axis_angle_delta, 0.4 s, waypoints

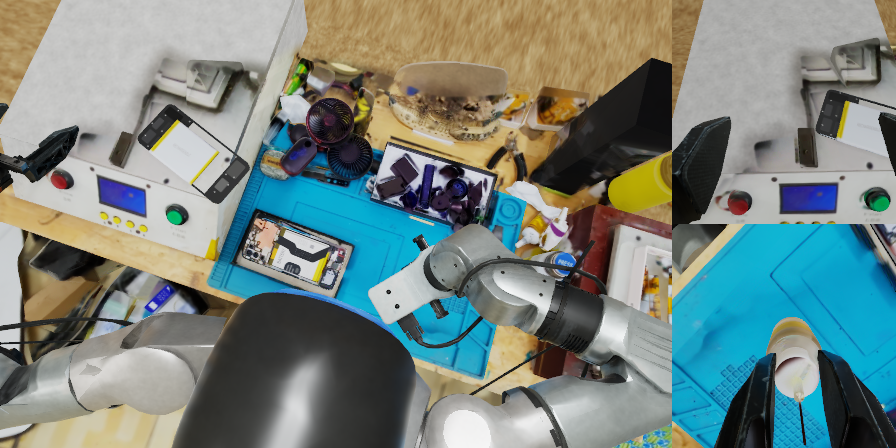R 150 -82 85, -21 16 -97, 65 76 -1, 21. L 163 385 268, 85 0 -53, 0 -100 0, 82. Camera 88 7 702, 18 6 -98, 34 -94 0

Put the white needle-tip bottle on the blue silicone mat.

right position: 0.2 0.2 0.1; rotation: 0.51 -0.76 0.40 1.0; gripper: 4.8
left position: 0.0 -0.1 -0.1; rotation: -0.83 -0.46 -0.32 0.2
